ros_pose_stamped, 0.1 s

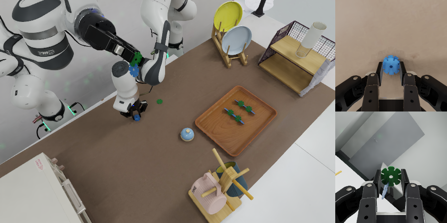R 564 -204 636, 100 6 5, 0 -67 74, 32. L 320 -114 25, 2 5 -100, -33 -94 -5, 32. Camera 877 -376 957, -42 36 -83, 65 76 -1
right_pose: {position: {x: 0.5644, y: -0.2038, z: 0.6360}, orientation: {x: 0.621, y: 0.297, z: 0.672, w: 0.274}}
right_gripper: {position: 0.0323}
left_pose: {position: {x: 0.3199, y: -0.1137, z: 0.0245}, orientation: {x: -0.986, y: 0.166, z: -0.004, w: 0.025}}
left_gripper: {position: 0.0317}

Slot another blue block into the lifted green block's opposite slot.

right_pose: {position: {x: 0.5643, y: -0.2039, z: 0.6359}, orientation: {x: 0.621, y: 0.297, z: 0.672, w: 0.273}}
right_gripper: {position: 0.0000}
left_pose: {position: {x: 0.3184, y: -0.1134, z: 0.0245}, orientation: {x: -0.986, y: 0.166, z: -0.005, w: 0.022}}
left_gripper: {position: 0.0268}
